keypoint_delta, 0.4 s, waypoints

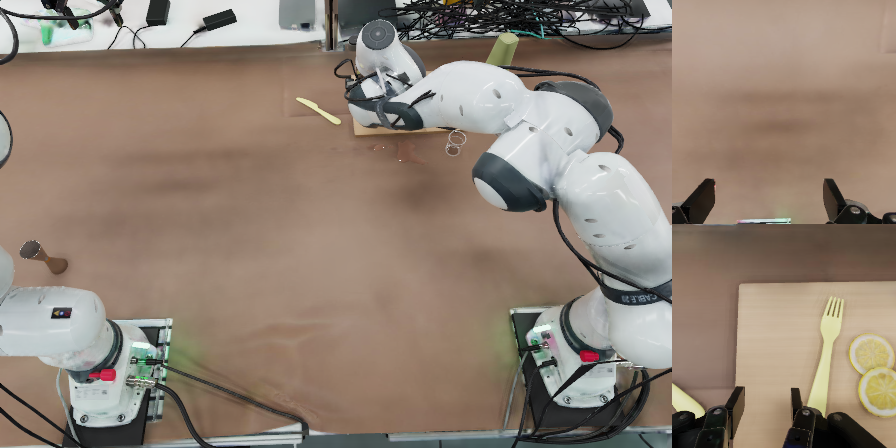R 83 942 869, 1 92 40, 100 -2 2, 40. L -489 599 738, 5 98 -17, 100 -4 5, 85. Camera 1036, -1 90 44, 100 1 0

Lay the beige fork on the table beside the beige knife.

R542503490521504498509506473 L500500500
